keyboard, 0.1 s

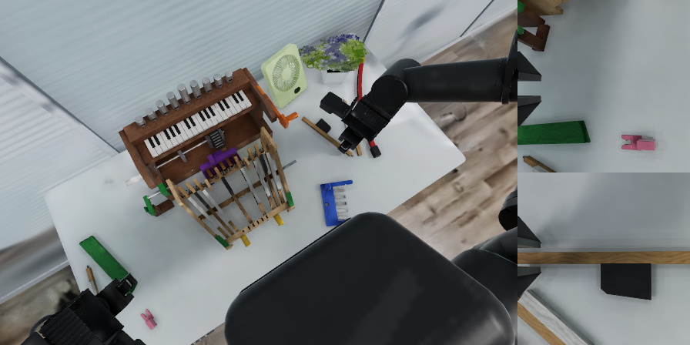R 274 824 351, 0 100 0, 67 0 75, 19. L -304 695 -44, -7 94 33, -75 17 -63, 15. Camera 848, 0 95 31, 100 0 0

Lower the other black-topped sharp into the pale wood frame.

R> d1 f2 L> x1
